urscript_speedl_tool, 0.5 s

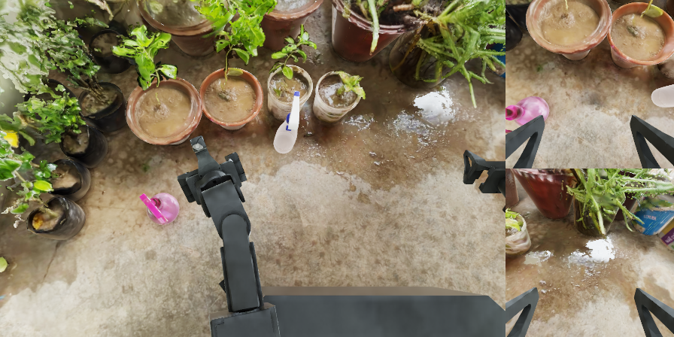R 563 638 222, 9 54 84, 99 -13 -3, 99. L -82 683 198, -25 77 58, 91 -1 41, 89. Base. Camera 950, 3 96 28, 100 -3 0

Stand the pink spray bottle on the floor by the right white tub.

speedl(in_tool([0.000, 0.000, 0.000, 0.00, 0.00, 0.00]), a=5) # right
rq_move(2) # right
speedl(in_tool([-0.039, -0.121, 0.028, 0.15, 0.02, -0.19]), a=5) # left
rq_move(25) # left
set_base([0.000, 0.000, 0.000])
